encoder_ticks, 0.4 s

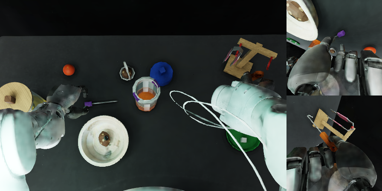R joints 132 1 -91 101 108 -52 18, 494 -343 150, 64 -6 -77, 42 86 29, 12, tips -47 -82 195, -47 -105 196, -26 -72 102, -8 -80 92, 10 -87 83. L joints 120 -9 -97 100 -7 -50 19, 450 216 54, 4 -25 -97, 99 15 0, 31, tips -45 77 193, -44 116 193, -23 77 100, -6 82 91, 13 89 80. Camera 243 18 951, 24 -1 -97, -3 -100 0
3549,2054,1017,3198,3279,1459,2247,12,-47,-82,195,-47,-105,196,-26,-72,102,-8,-80,92,10,-87,83,3409,1950,946,3185,1968,1484,2259,31,-45,77,193,-44,116,193,-23,77,100,-6,82,91,13,89,80

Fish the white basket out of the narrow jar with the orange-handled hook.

3546,2072,996,3193,3350,1448,2269,0,-47,-82,195,-47,-105,196,-26,-72,102,-8,-80,92,10,-87,83,3409,1950,946,3185,1968,1484,2259,33,-45,77,193,-44,115,193,-23,77,100,-6,82,91,13,89,80
